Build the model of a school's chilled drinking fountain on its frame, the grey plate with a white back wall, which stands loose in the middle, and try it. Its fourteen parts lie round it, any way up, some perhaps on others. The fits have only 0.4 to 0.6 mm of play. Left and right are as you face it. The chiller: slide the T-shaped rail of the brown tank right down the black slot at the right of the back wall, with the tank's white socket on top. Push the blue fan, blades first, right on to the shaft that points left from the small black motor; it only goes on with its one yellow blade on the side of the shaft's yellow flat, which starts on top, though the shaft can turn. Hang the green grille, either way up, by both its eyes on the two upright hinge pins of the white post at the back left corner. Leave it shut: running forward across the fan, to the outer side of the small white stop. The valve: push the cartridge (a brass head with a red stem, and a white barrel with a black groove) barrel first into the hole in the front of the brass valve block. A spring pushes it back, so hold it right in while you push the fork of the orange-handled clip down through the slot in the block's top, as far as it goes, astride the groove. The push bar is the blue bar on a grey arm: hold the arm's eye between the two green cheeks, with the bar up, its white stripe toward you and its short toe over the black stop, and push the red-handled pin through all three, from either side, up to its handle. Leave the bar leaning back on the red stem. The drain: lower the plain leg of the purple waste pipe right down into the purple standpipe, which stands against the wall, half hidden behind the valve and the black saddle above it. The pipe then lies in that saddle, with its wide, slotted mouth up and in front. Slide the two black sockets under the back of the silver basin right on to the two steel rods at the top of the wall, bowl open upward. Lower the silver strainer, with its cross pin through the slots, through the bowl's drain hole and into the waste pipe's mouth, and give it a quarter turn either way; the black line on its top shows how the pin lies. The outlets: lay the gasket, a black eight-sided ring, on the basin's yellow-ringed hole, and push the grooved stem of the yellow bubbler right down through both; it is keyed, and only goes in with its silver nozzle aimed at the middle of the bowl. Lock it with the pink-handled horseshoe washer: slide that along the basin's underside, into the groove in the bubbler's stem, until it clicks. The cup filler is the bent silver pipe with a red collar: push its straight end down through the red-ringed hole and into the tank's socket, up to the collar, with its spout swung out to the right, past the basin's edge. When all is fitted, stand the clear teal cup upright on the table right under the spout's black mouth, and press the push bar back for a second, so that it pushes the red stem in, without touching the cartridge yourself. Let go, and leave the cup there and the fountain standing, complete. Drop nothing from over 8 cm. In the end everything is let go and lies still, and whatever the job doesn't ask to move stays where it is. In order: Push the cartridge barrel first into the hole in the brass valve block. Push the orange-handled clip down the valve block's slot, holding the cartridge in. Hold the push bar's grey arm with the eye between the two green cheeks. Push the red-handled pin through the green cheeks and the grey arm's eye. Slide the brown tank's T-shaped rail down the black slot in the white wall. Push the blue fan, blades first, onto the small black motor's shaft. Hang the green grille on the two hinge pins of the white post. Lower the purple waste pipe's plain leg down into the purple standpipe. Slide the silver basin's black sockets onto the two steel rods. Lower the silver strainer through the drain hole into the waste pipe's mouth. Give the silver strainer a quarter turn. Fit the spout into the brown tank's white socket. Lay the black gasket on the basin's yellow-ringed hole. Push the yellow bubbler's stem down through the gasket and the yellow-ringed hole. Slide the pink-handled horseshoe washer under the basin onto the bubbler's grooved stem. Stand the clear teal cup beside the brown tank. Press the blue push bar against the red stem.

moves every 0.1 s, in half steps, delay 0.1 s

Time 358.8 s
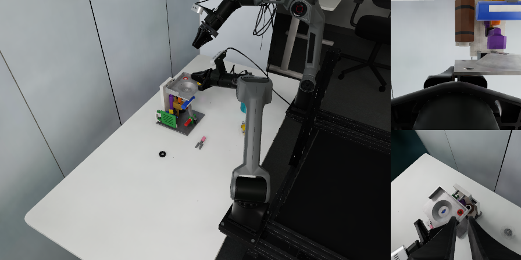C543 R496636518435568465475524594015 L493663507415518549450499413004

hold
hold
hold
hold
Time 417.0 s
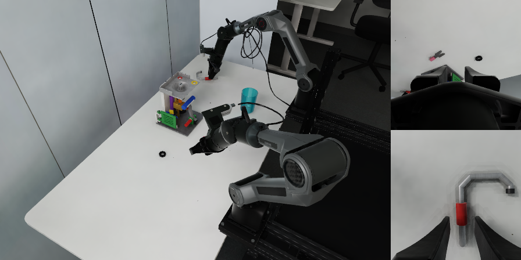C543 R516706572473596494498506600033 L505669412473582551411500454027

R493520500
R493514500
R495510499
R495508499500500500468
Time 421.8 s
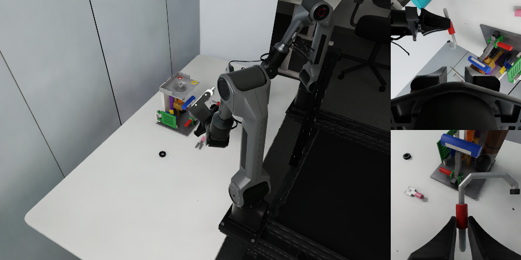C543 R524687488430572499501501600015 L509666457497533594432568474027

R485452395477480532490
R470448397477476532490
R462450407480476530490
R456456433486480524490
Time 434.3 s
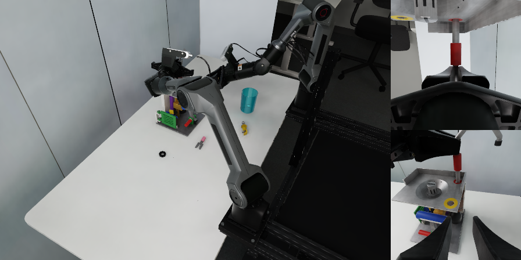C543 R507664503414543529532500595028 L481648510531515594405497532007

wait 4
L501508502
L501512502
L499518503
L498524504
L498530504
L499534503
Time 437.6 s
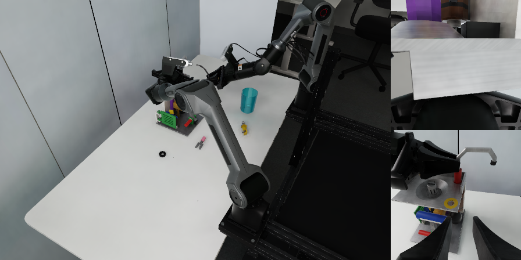C543 R507664503414543529532500595028 L480656510530515594405498531017

L501490502
L503492501
L503496501
hold
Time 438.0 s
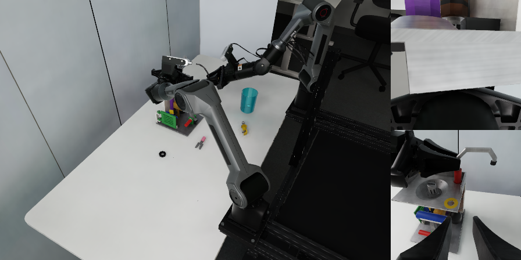C543 R507664503414543529532500595028 L480655510530515594405498531017

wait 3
R494504474500490500500 L496496489
R490508448498478501500 L490492478502498499500
R488514412497464502500 L487492466
R491518385496454500500 L484494456
R489528358495448499508 L483494463
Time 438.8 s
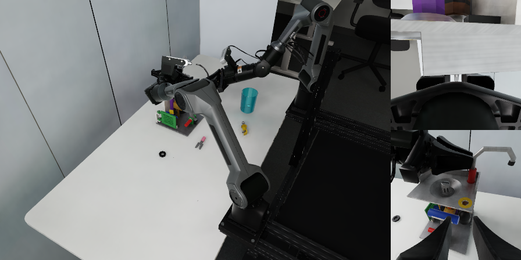C543 R505665495411542518521501598028 L480654507531515594405498531017

R489538347495446496508 L488494472
R475544343495446496509 L493496483
R460540345494450497505 L497498490
R446540360494456497506 L499500494
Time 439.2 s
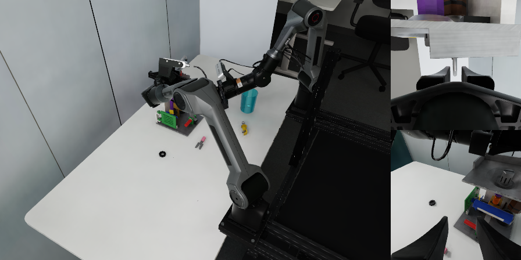C543 R502672472411545491491503600038 L478653504530514594405498531017

R441542372495460496500 L497500495
R438544397497466495500 L497500495
R436546415500472496500 L498500497
R438542437502478496500
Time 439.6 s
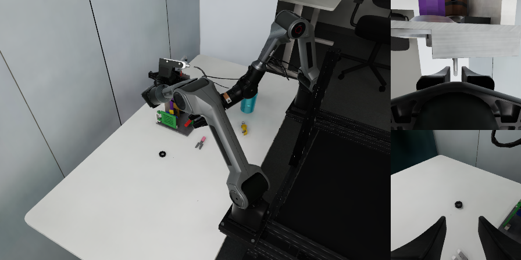C543 R493679454416546473472506596043 L478653503530514594405498531017

R441540454505482497500
R445534470505486497500
R445530481503490498500
R448528491504494500500
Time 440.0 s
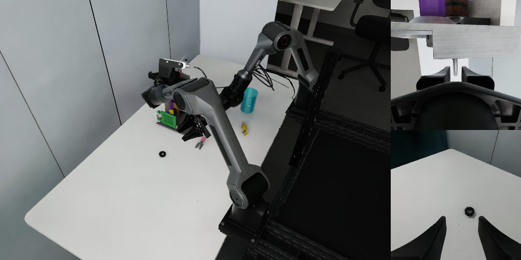C543 R481687445421549463461505592043 L478653503530514594405498531017

R451528496
R453530499504498500500
R452532500504498500500
R458534499
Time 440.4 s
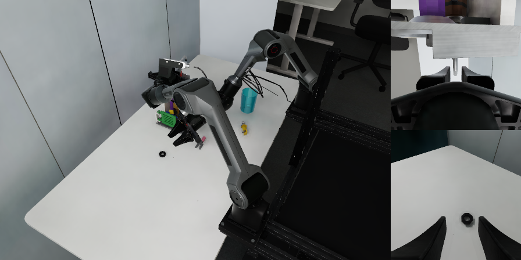C543 R473693444422550463458503591043 L478653503530514594405498530017

R464534498503498501500
R475526496
R482518497
R490506499
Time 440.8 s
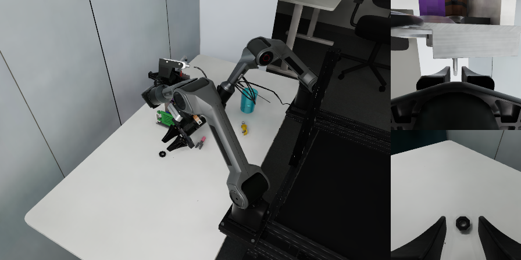C543 R467699444422551463457501590043 L478653503530514594405498530017

R495498499
R497494499
R497494499
R497494499
R497494499
R497496499
R500496500
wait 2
R492510498
R485522495
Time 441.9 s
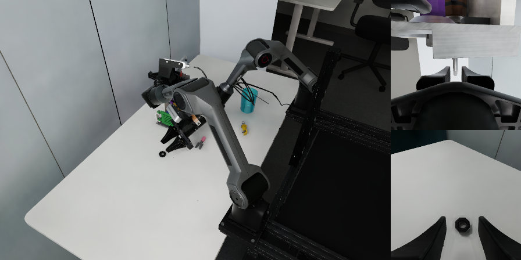C543 R466700443422551463457501590043 L478653503530514594405498530017

R482528492
R488526495500502500500
R493524495
R493520495
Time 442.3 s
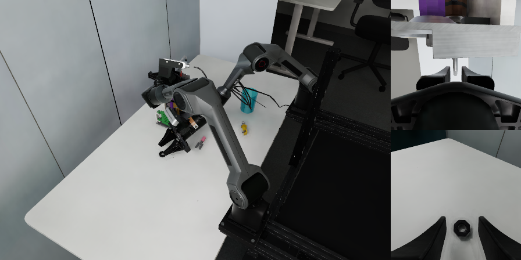C543 R464703443422550463458501591043 L478653503530514594405498530017

R492518493
R492514493
R492514493
R493514492
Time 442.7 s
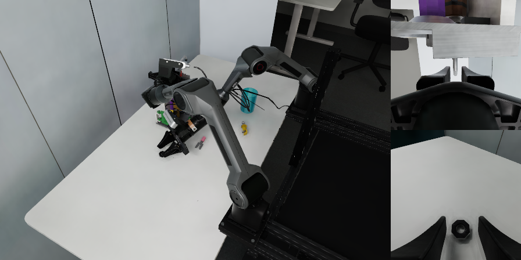C543 R463706443422550463458502591043 L478653503530514594405498530017

R496512493
R499510494
R501506495
R501504495502500499460
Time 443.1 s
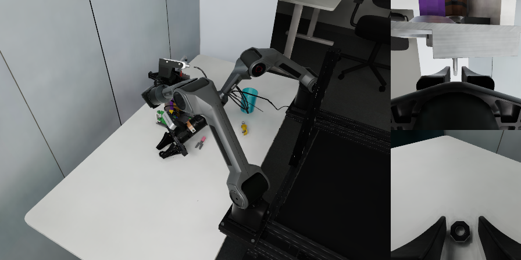C543 R462707442422550463459502591043 L478653503530514594405498530017

R501504495502500499460
R501504495502498499472
R501502495500498500492
R502502496
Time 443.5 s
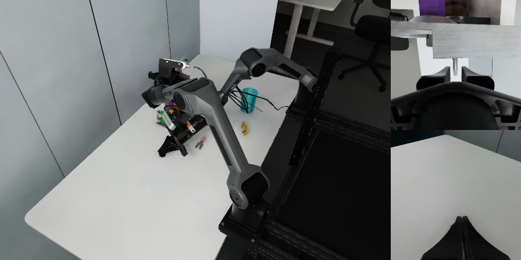C543 R461708442422550464459502591000 L478653503530514594405498530017

R502502496
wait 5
R500500500500500500540
R500500500500500500540
R517466509500500500533
R536432518500500500513
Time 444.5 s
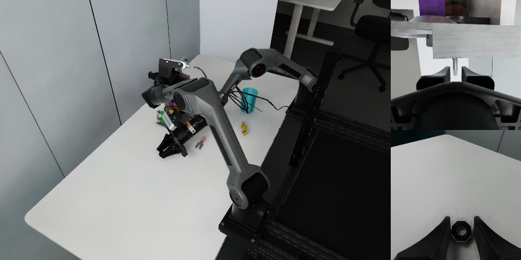C543 R462708442422551463459502591036 L478653503530514594405498530017

R531438517
R513456511
R502482508
R502494508
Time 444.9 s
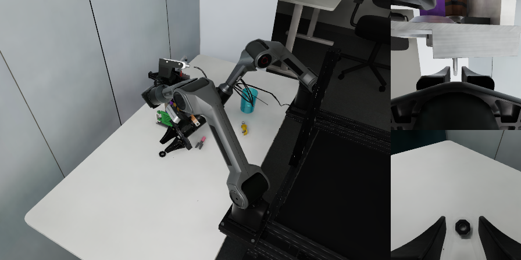C543 R466700443422550463458502591044 L478653503530514594405498530017

R502496508
R501494509
R501494506
R499494503
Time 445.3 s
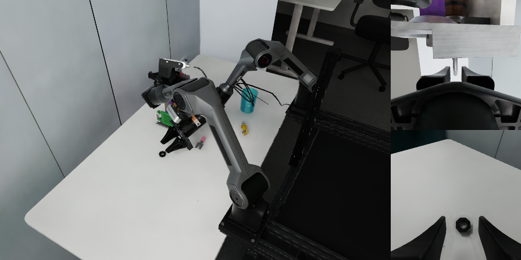C543 R466700443422551463458502591044 L478653503530514594405498530017

R498496504
R498498504
hold
hold
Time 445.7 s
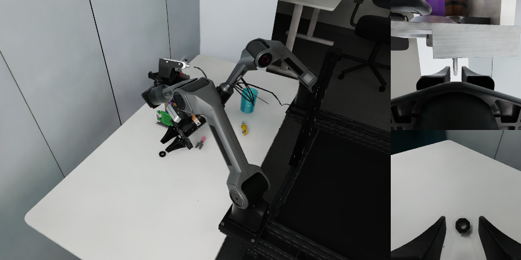C543 R466700443422551463458502591044 L478653503530514594405498530017

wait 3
R516508488502494496500 L487492498498494497500
R534516478504490491500 L476486498496488493500
R549512473513482490500 L459480496494478490500
R557504474518478492500 L445478497490470487500
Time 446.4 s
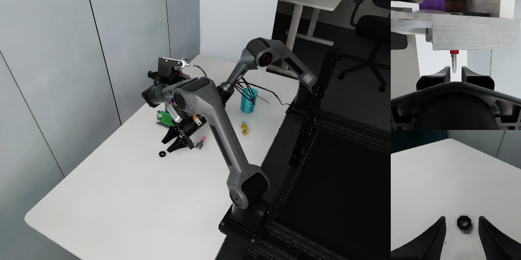C543 R469700443424552462456502590044 L477651503528514595404500528017

R563490484525476492500 L431480496488460484500
R566478494529478495500 L421482495489454481500
R563476512527490491500 L409490491487448478500
R560480523521502488500 L404496487487442473500
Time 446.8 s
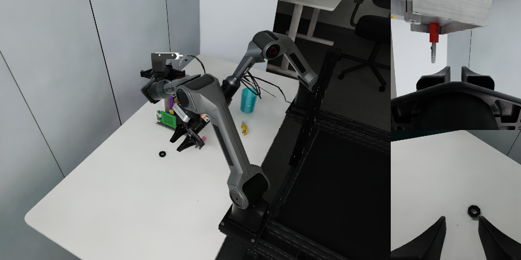C543 R477696442430559460446493584044 L467647502509517598401508508017

R558490531512514481500 L398508476485438467505
R555498539503524477500 L396518468484434465505
R556506541495532471500 L401532458484432461508
R558512540489538469500 L408544450484432461505
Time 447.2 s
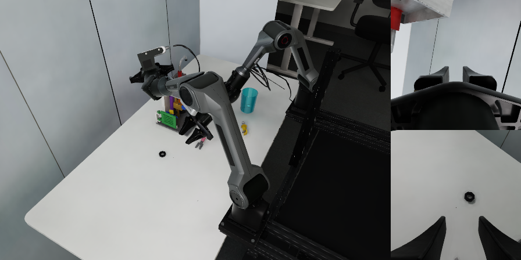C543 R486692447432566468452493588044 L451648498480526594406523473022

R563516540483544463500 L424558440482434457507
R566518538478546462500 L437568435479438457500
R569518534472550461500 L453578428478440455506
R568518530469552458500 L464582422477442453500
